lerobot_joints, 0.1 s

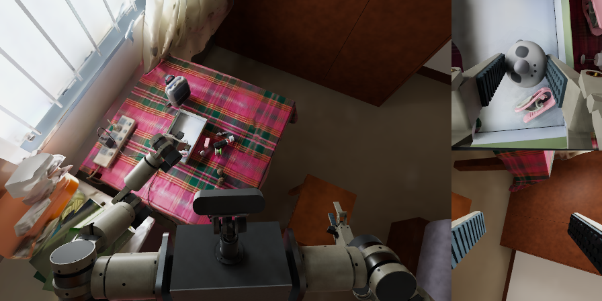R joints 66 -47 48 118 -99 -58 -153, 212 -448 96, 92 0 -39, 39 1 92, 76. L joints -154 -103 134 -80 -9 92 -16, 543 186 41, 33 -19 -93, -53 -85 -1, 39. Camera 44 17 1248, 36 -2 -93, -4 -100 1
{"right_j1.pos": 65.6, "right_j2.pos": -46.6, "right_j3.pos": 47.6, "right_j4.pos": 117.6, "right_j5.pos": -99.5, "right_j6.pos": -58.3, "right_j7.pos": -152.8, "right_grip.pos": 100, "left_j1.pos": -154.0, "left_j2.pos": -103.2, "left_j3.pos": 133.8, "left_j4.pos": -79.6, "left_j5.pos": -9.4, "left_j6.pos": 92.4, "left_j7.pos": -16.2, "left_grip.pos": 52}

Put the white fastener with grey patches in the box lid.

{"right_j1.pos": 65.6, "right_j2.pos": -46.6, "right_j3.pos": 47.6, "right_j4.pos": 117.6, "right_j5.pos": -99.5, "right_j6.pos": -58.3, "right_j7.pos": -152.8, "right_grip.pos": 100, "left_j1.pos": -153.6, "left_j2.pos": -103.0, "left_j3.pos": 133.9, "left_j4.pos": -79.3, "left_j5.pos": -9.3, "left_j6.pos": 91.7, "left_j7.pos": -16.0, "left_grip.pos": 0}
